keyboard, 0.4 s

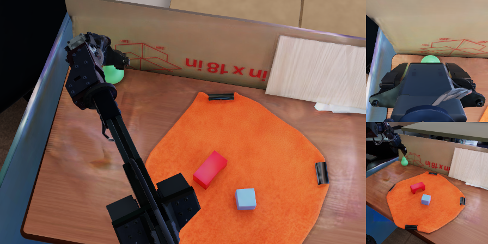R -137 883 480, 4 88 46, 99 1 -12, 51. Camera 972, 0 92 38, 100 0 0

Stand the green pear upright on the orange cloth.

> r1 w1
